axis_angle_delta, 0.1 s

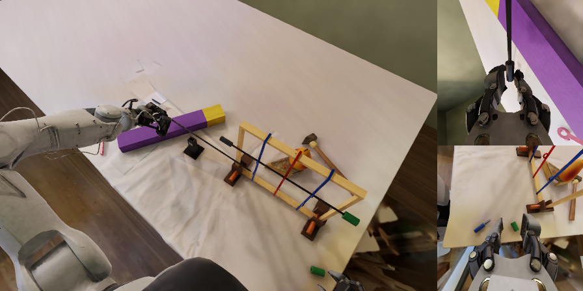R 368 -190 151, 18 78 -60, 97 -5 22, 38. L 464 583 117, 79 6 -61, -61 -5 -79, 15. Camera 177 17 868, 38 33 -86, 66 -75 0

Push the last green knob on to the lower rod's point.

right position: 2.2 0.1 -1.5; rotation: -0.89 -0.12 0.43 17.3; gripper: 3.8
left position: 0.0 0.0 0.0; rotation: -0.26 -0.61 0.75 0.1; gripper: 0.0
